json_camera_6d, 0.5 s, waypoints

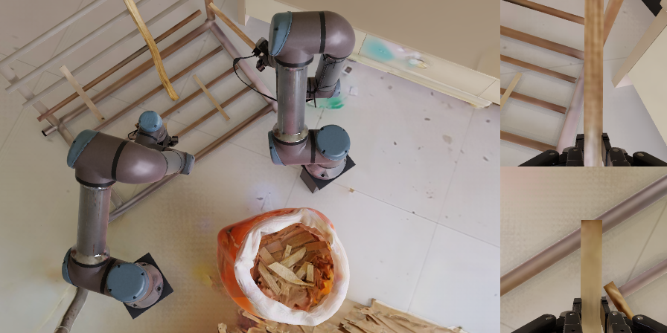R -342 -79 2138, 1 25 97, -100 7 -1, 23. L 53 -432 2086, -26 -24 93, 65 -76 -1, 21. Camera 2172, 0 -26 -97
{"right": {"position": [-0.342, -0.079, 2.138], "rotation": [0.069, 0.967, -0.247, -0.998, 0.069, -0.011], "gripper": 0.023}, "left": {"position": [0.053, -0.432, 2.086], "rotation": [-0.715, -0.601, -0.357, 0.647, -0.762, -0.012], "gripper": 0.021}}

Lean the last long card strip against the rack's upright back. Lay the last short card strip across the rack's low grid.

{"right": {"position": [-0.345, -0.187, 2.176], "rotation": [0.566, 0.796, -0.215, -0.824, 0.549, -0.139], "gripper": 0.000}, "left": {"position": [-0.114, -0.528, 2.022], "rotation": [-0.421, -0.524, -0.740, 0.760, -0.649, 0.028], "gripper": 0.000}}
